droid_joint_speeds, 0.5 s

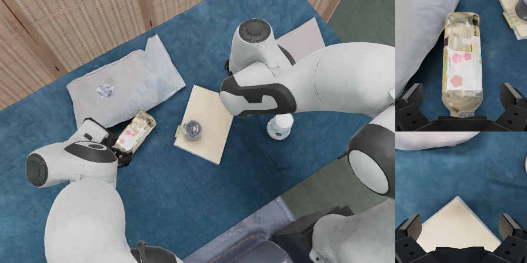R joints 0 13 -1 -137 0 150 47, 502 -255 91, -1 -1 -100, -100 4 1, 85. L joints -7 19 0 -130 -60 149 69, 556 134 94, 18 -47 -87, -93 -36 1, 85. Camera 193 91 1124, 25 -16 -95, -54 -84 0

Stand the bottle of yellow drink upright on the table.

[-0.01, 0.29, 0.00, 0.03, 0.01, 0.26, -0.01, 0.00, -0.01, 0.23, -0.10, 0.13, -0.17, 0.13, 0.12, 0.00]
